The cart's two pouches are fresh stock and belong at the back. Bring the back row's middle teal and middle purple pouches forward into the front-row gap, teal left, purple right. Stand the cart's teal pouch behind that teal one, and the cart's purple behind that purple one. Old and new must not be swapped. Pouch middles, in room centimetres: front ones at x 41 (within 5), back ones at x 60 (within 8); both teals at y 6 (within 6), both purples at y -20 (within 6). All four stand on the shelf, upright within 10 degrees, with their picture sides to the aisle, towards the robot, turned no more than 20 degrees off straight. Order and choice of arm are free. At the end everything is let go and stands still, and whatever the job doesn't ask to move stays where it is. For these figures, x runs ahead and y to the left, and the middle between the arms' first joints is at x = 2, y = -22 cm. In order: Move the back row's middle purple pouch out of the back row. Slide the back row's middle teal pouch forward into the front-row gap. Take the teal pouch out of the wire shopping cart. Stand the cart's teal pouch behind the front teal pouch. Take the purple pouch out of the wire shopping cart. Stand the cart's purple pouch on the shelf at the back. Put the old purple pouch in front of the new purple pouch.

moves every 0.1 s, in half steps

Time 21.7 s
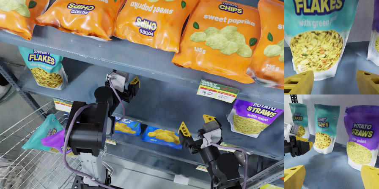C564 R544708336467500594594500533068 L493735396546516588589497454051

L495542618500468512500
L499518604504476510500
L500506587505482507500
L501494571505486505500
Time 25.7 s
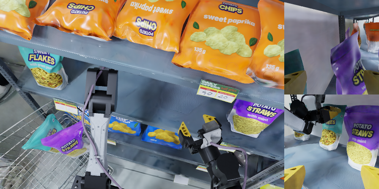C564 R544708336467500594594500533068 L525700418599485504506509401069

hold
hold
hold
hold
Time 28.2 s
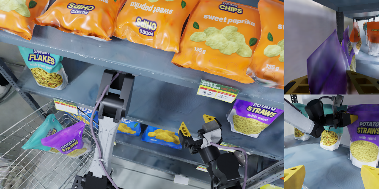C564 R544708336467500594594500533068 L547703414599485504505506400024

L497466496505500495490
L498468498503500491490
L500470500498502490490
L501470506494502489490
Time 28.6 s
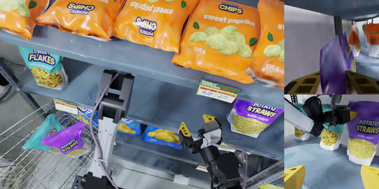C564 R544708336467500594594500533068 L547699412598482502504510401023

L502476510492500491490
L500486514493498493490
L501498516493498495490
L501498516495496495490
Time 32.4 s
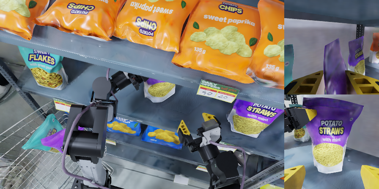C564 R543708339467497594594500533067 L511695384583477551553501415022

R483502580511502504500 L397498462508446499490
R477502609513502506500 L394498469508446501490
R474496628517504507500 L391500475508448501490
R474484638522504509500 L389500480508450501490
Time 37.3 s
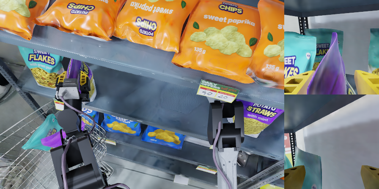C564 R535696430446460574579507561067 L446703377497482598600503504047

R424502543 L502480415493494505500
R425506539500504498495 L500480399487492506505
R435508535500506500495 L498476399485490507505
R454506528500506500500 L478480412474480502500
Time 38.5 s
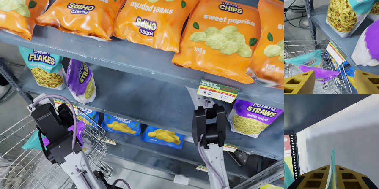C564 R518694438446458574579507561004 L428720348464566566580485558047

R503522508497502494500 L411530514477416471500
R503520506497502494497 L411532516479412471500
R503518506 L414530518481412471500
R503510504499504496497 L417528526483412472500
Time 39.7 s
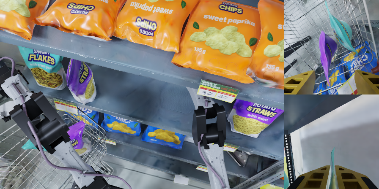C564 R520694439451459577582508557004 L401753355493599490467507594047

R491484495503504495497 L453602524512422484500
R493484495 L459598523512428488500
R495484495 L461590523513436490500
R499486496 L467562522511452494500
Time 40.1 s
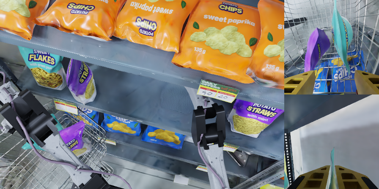C564 R518694438450460577583506556004 L396772357509599493433511573047

R504488497 L473540519510464498500
R506488499 L477518518509480503500
R506490499 L478506516507490505500
R504490499 L480502513505496505500
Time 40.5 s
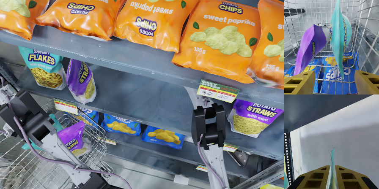C564 R518694438451460577583505556004 L396775358512599496425512565047

R504490499 L480502511503498508500
R504490499 L479502509503500508500
R504488499 L479502507503500508500
R504488499 L485502505
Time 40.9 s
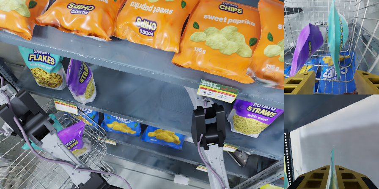C564 R518694438451460577583505556004 L395775359510599498424509564047

R504488497 L490502502
R504488497 L494502501
R504490499 L496500501
R504492499
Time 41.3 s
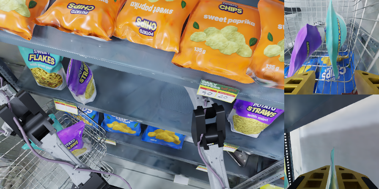C564 R518694439451460577583506556004 L394775360509600498424508564047

R504490497
R502492498
R502494498
R502494498
R502494498
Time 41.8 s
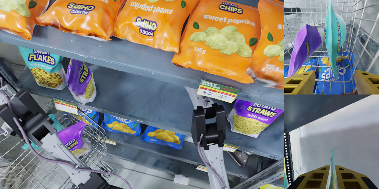C564 R519694439451460578583506556004 L393775360509600498424508564047

R502494498
R500494498
R500494498
R498494498
R498494498
R497494496
R497494496
R498496498
R498496498
R487494492502496502497 L502512498
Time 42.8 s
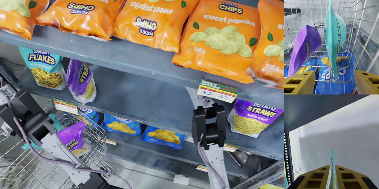C564 R519694439451460578583506555004 L393775360509600498424508564047

R476494488503492504497 L501522496500498502500
R447494474505484505497 L507548491498498502495
R418492459508474509497 L519574479494496499495
R394492448508468513497 L528592473491496495493
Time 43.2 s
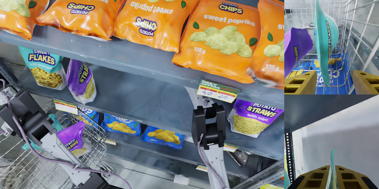C564 R518694438449459576582505557004 L390780362503600502424501564043

R372492438507460515497 L530594473489496492495
R369496428505458515497 L529576477491496493500
R380500424503458516497 L525558482493498493500
R410504421498464514497 L524534484493498495462
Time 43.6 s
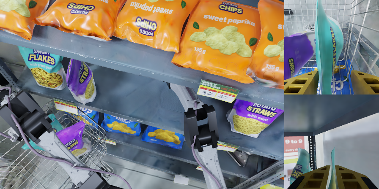C564 R501693429439454564571504570004 L392792360504600500423503564039

R434494420496468511497 L522522486495498495462
R449488413493470507497 L520514487495498495487
R452486403493470505497 L517512491
R456488394490468504497 L517512493
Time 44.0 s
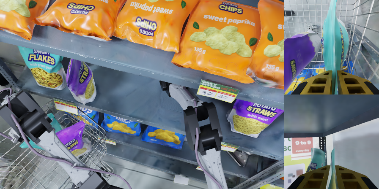C564 R499694419436452559566505575004 L392793359505600499423505564004

R462488389490468502497 L515512493
R467488386490470500497 L515512493
R473490387490472500497 L515510492
R476490388492472499497 L513510492
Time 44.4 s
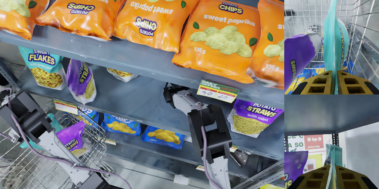C564 R498693401428456554558506581004 L393793359505600499423505564004

R478492388492472499498 L513510492
R476494405492476501498 L513502492
R475498419492478503498 L513492492
R475504443492482503498 L513484492
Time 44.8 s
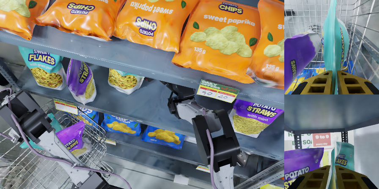C564 R499693389424458550553505585004 L393793359505600499423505564004

R473510458493484505498 L511476492
R472514468493486505498 L509476494
R471518474493486505498 L508478497
R472518476490486504498 L504478499
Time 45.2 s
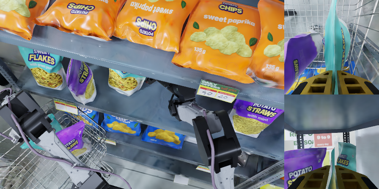C564 R500693387424458549552504585004 L393793358506600498423506563004

R472518478490486504498 L504478499
R472518480490486504498 L504478499
R470518480490486504498 L504478499
R472518480490488504498 L502480502
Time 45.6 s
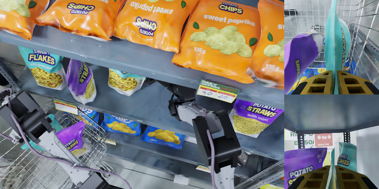C564 R499693387423457548551504586004 L394793357507600497422507562004

R472518480488488504498 L499480504
R475518484490488504498 L495480507
R480516489490492504497 L490480512505502505497
R487516496492494501497 L488480514505502505497
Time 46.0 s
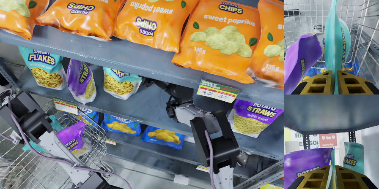C564 R496693384422457545547507588004 L395792356508600496422509562004

R496514503 L488482512505502505497
R501514506 L489488510
R501512506 L493494507
R501512506 L495498505
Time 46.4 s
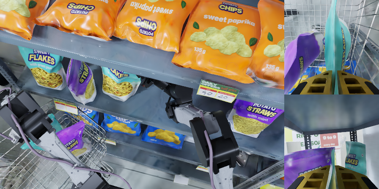C564 R496694384422457545546508588004 L394790357507600497422507562004

R501512506 L495500505
R501512506 L495500505
R501512506 L497498505
R501510504 L496498503
R501510504 L496500503
R501510504 L496500503
R501510504
R501510504
R501510504
R501508504
R501508504
R501508504
R501508504
R500508502500500498540 L500488498
R500508502500500498540 L499476496
R500504500500500498527 L499442496502504502497
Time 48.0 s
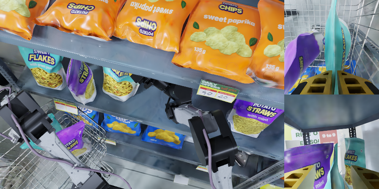C564 R496697385421459546546510588042 L394789357507600497423507563005

R501484496504500501505 L501410492502508502497
R515480490504500497500 L499382492503512504497
R526482484501500494500 L496374490503514504497
R549486466495500485500 L498374486503514506497
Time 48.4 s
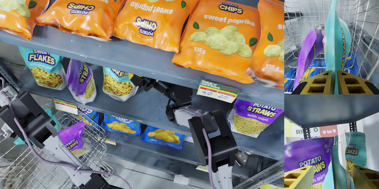C564 R495701384420462547546512588046 L395773356507600497426507567005

R577470453496500478500 L495374485505514507497
R595458436502500473507 L497370482506512509497
R593462422508500472507 L497366482506512513497
R572484395514504471505 L499364482509512517497
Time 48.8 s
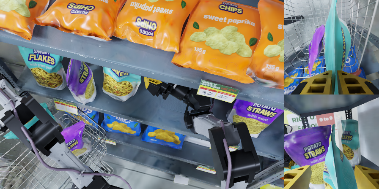C564 R509703377417479551549515586052 L397751354503600498431504572005

R555504378520508470500 L499362482509512519497
R547514367524510472500 L505364481507514519497
R548514371528510471500 L509368480507514519497
R548514373530506471500 L525390478507520517497
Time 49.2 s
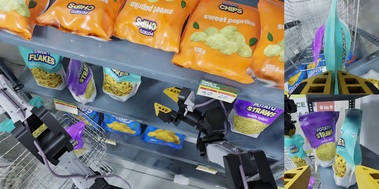C564 R519709352416491554554503584053 L399725350493600504437493577005

R544514371534500470500 L541408477507526515497
R537512366538488470505 L564434471504534510497
R532512363538478470505 L584456470501542504497
R525508368538470472500 L604482465497550496497
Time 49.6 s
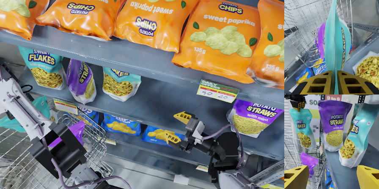C564 R526714331413498549549486586058 L409711344487599510451485586005

R520506373540466473500 L615500459495554493497
R512500401535472478500 L618506463496556490497
R506496424532476485500 L618504467498556490497
R501490457527484490500 L620504468498556490497
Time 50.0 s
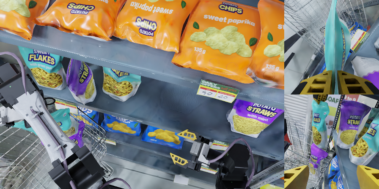C564 R528716317408502538536472589058 L428708337490599512477486596005

R500494478517490495500 L621508470498554488497
R502494488512496498500 L625516473498552486497
R503494493506498499500 L626522477497550484497
R503494495 L633532484496546478497
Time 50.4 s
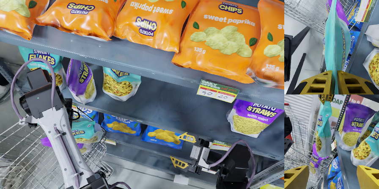C564 R528716315406502535533468589058 L448706331496599515507485599005

R503492495 L638538488494542475497
R502492498 L644546491492538473497
R502496500 L648548490491534471497
L648548490489530469497
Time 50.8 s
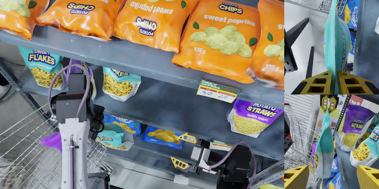C564 R529715315406501535533466588058 L470711329508599515535483592004

L649546492489526469497
L638544490487522472497
L627542483484518474497
L595536485483510481497
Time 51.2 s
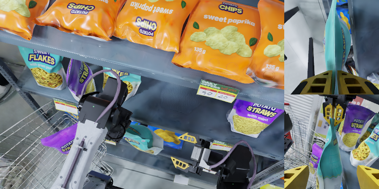C564 R529715315406501535533466588058 L490715329522597514551477583004

L569534487481504485497
L541532491480498491497
L525528494483496495497
L519526495483496495497
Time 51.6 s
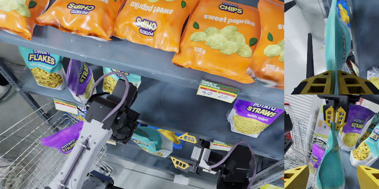C564 R529715315406501535533466588058 L495715328525596512552476582004

L517524495485496496497
L517524495485498496497
L515524495485498496497
L513520496487498496497
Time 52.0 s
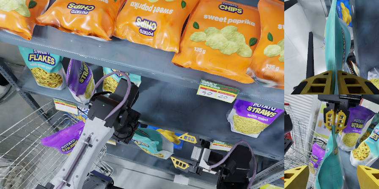C564 R529715315406501535533466588058 L496718328525597509551479584004

L509512494491500495497
L508504497495500497497
L506500499
hold
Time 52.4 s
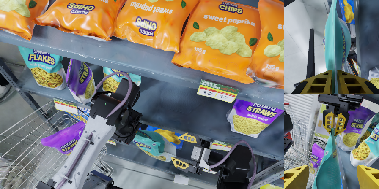C564 R529715315406501535533466588058 L497719328526596506550481585004

hold
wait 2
R492500503
R483500505
R461504512
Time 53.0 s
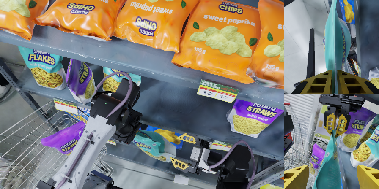C564 R527715314406501533531465588058 L497719328526596506550481585004

R443506521498502502500
R432508533494506503500
R430508542492510501500
R434506543494512501490
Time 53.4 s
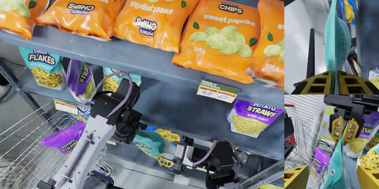C564 R517716316404501529527466590058 L497719328526596506550481585004

R440502542496514501490
R457504535496512501489
R468502529498512500494
R483500521498510502460
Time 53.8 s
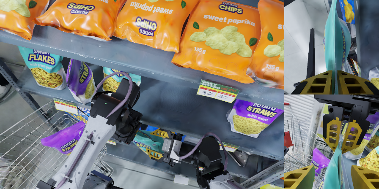C564 R508717321405502532529466589032 L497719328526596506550481585004

R490500514498508502460
R495500509498506502479
R495500505498504500489
R495500505498504500489
R495500505498504502490
R495500505
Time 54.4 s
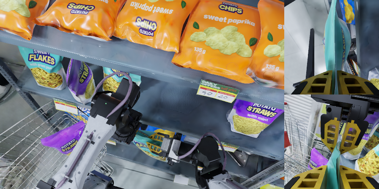C564 R508717322406502533531465589011 L497719328526596506549482585004

R495500505
R495500505
R497500505
R497500505
R497500505
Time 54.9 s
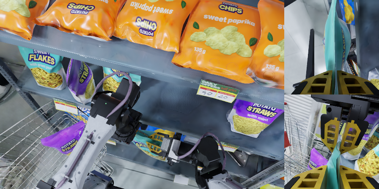C564 R508717322406501533531465588011 L497719328525597506549482585004

R497500505
R496500503
R496500503
R496500503
R496500503 L502500498500502498540
R496500503 L502500498500502498540
L497502496500502500523
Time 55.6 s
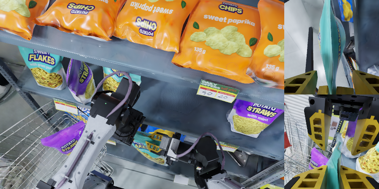C564 R507718322406502535533469589011 L499718328528596506550480585042

R500492498 L491504497
R502492498506498499490 L490506500
R500492498506498499490 L490506500
R500492498506498499490 L490506500
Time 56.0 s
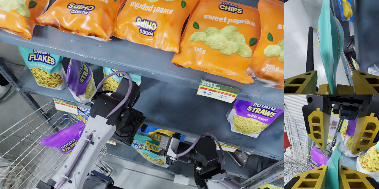C564 R507718323407503535533470589011 L499718328529596506550479584042

R500490498508498501490 L492506499
R500490498506498501490 L486496500
R500492498 L478488504
R502492500 L461466510
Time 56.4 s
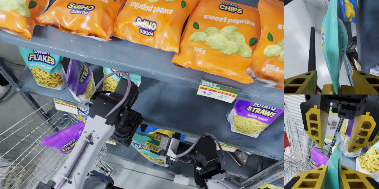C564 R507718323407503535533469589011 L496717327527596505550482584042

R502492500 L447446521502496500500
R500492500 L421456525504488499500
R500496498 L403478528502482500500
R502490498502502502490 L386500523500474498500
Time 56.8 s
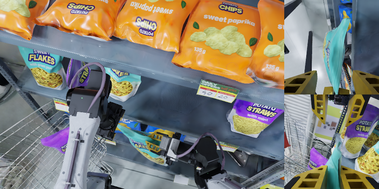C564 R507717323407502535533467589011 L481711331524596510538481591042

R505482495501506504490 L378508524499472496500
R515462492502516510490 L377518526497472496500
R522452488498526514490 L379528528493474497500
R530448487493536519490 L388540534488474500500
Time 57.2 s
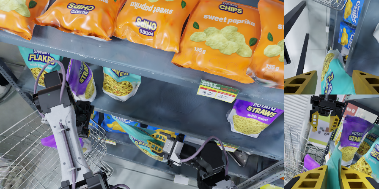C564 R509707320409493540539463584011 L460715334523597511517485597042

R535448490490542524490 L390548544486472502500
R538450500490548526490 L393560550479470506500
R542452509490552528490 L393570552471466509500
R546462519490556528490 L395578552467462509500
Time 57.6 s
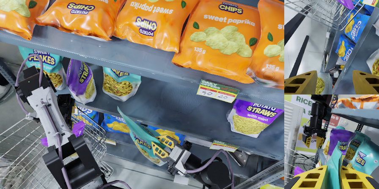C564 R512695315418481554557467575011 L443725343520598503503496600042

R548468523490558528490 L393580550465458512500
R551476526488558528490 L398586545465456512500
R553480528489558530490 L404592544468456513500
R552486530490556528490 L418604534473460510500
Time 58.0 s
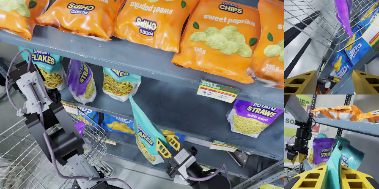C564 R516687315435469570576476560011 L429740352516598491485512598042

R551488528490554526490 L429614526477462510500
R543498525491544518490 L446626515483466509500
R534508523490536512490 L457634511487468506500
R524512520491524506490 L471630499488472504500
